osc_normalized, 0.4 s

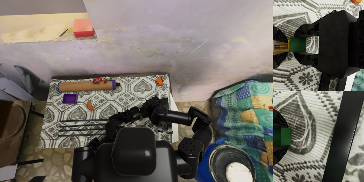R 306 -65 26, -8 26 -96, -95 -31 0, 34. L 285 -22 47, 18 -55 -82, -95 -30 0, 17. Camera 72 -13 1153, 35 -1 -94, -4 -100 -1

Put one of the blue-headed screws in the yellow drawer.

[0.000, 0.000, 0.000, 0.000, 0.000, 0.000, 0.61, 0.001, 0.102, 0.132, 0.001, -0.001, -0.002, 0.41]
